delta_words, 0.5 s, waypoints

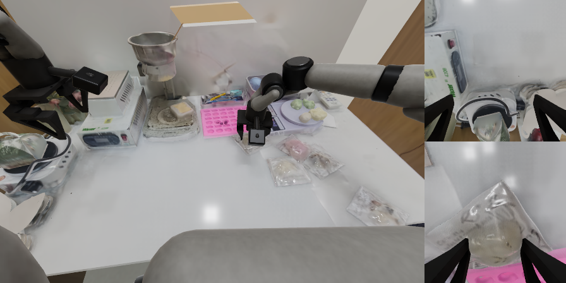R 126 410 409, 0 100 1, -99 0 11, 52. L -305 237 290, 0 100 0, 2 0 -100, 89. Base. Camera 427, 0 72 69, 100 0 0

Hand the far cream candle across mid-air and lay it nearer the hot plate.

R left 10 up 60 near 7 tipnear 2 cw 1 tipleft 4 close 7 L right 0 ccw 1 open 1 B500500500
